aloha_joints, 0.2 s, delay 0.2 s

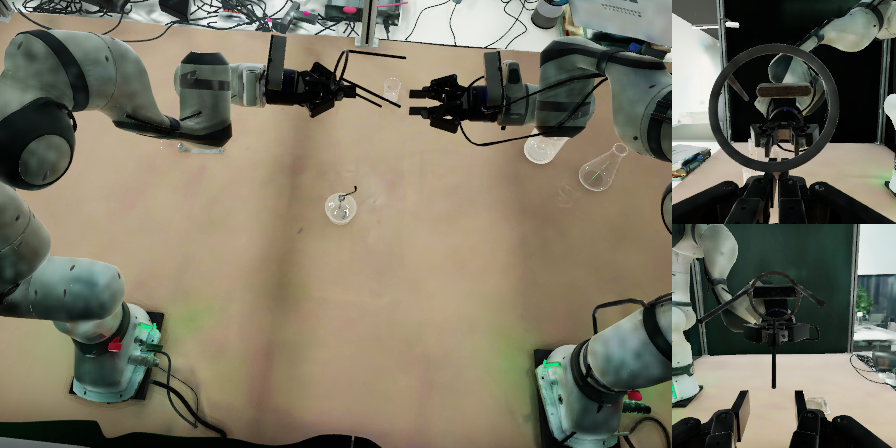R joints 21 7 0 -129 101 107 -138, 474 -97 351, -2 100 -6, 100 2 0, 41. L joints 1 9 -30 -127 -110 114 141, 467 39 378, 2 -100 -1, -100 -2 0, 6. Camera -230 22 1211, 43 2 -90, 9 -100 2
[0.015, 0.159, -0.528, -2.219, -1.918, 1.981, 2.467, 0.07, 0.366, 0.128, -0.006, -2.247, 1.769, 1.861, -2.408, 0.46]

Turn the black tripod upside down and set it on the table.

[0.015, 0.159, -0.528, -2.219, -1.919, 1.980, 2.468, 0.00, 0.432, 0.170, 0.023, -2.194, 1.837, 1.930, -2.415, 0.46]
